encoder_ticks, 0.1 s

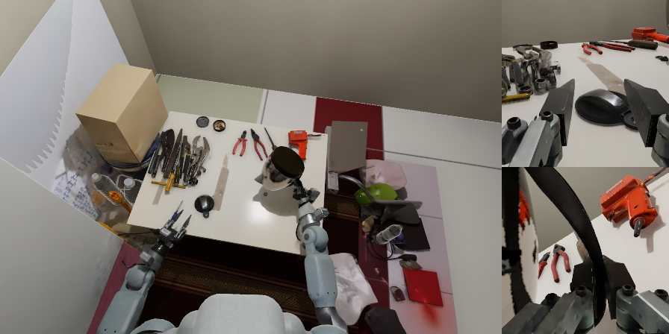R joints -59 75 25 91 49 -12 0, 656 -211 76, 97 20 -14, 8 -82 -57, 9. L joints 92 -48 -31 -100 -39 -21 21, 464 261 81, 88 -47 -1, -47 -88 1, 41. Camera 65 -12 1269, 47 0 -88, 3 -100 1
1374,2906,2337,3087,2605,1906,2046,9,3091,1503,1696,907,1607,1810,2287,41

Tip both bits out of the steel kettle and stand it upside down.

1354,2884,2282,3139,2582,1946,2102,0,3143,1515,1661,873,1607,1839,2252,40
